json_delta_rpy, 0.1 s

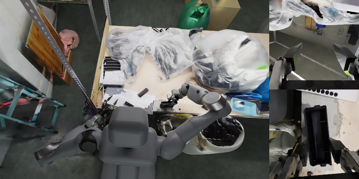R 428 -323 88, -5 25 -97, 98 17 0, 42. L 397 174 168, 87 -50 0, 49 86 -12, 62. Camera -109 -20 1342, 46 2 -89, 9 -100 2

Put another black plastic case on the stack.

{"right": {"position": {"x": 0.1, "y": 0.5, "z": 0.4}, "rotation": {"roll": 0.1, "pitch": 0.1, "yaw": 0.1}, "grip": 0.62}, "left": {"grip": 0.71}}
